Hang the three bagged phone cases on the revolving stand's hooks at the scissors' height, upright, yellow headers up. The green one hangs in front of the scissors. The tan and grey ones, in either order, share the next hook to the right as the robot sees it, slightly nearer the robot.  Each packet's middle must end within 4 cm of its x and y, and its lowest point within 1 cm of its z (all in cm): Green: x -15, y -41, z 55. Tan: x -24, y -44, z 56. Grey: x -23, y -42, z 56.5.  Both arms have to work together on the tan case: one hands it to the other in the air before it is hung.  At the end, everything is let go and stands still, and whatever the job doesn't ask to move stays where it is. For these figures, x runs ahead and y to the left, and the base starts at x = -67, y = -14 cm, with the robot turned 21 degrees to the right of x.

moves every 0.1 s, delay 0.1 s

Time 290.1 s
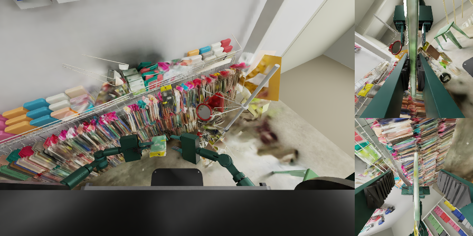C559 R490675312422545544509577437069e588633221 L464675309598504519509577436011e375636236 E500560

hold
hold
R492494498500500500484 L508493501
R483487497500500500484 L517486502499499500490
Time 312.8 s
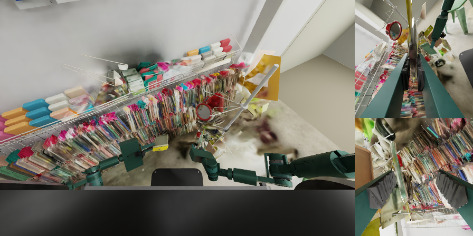C559 R535724321488568573406469513065e604637259 L466669304584529546512573433011e352626225 E500560

L496498492e497496493
L499500498
hold
hold
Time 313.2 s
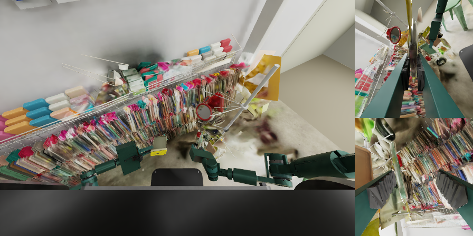C559 R535724321488568573406469513065e604637259 L464668300584529546509576436011e351623221 E500560

hold
R499500499499501502500e500500499
R495501494496506506500e498501497
R490502489492513512500e494501493
R486502484487520519500e493502489
R479500479483525525500e492502485
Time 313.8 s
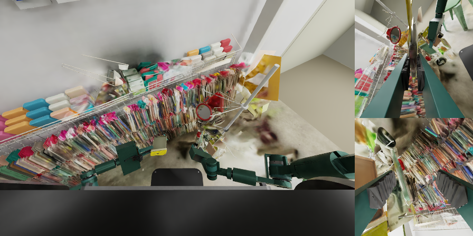C559 R534724318490572568413460530065e603637257 L464668300584529546509576436011e351623221 E500560

R474497477481530528500e490502483
R470493477479535531500e487501481
R465487479477538533500e486501480
R462481482475542536500e485500478
